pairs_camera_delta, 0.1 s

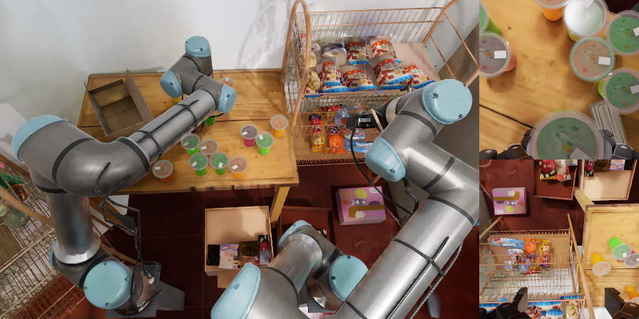R 349 -95 802, -2 1 100, -100 2 -2, 88. L -124 -188 1133, 0 48 88, -90 39 -21, 75. Camera 1066, 0 -48 -88

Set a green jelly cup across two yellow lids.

L: position x=-20 y=-54 z=+23 rotation rx=+0.1 ry=+0.0 rz=+0.0 grip=-40
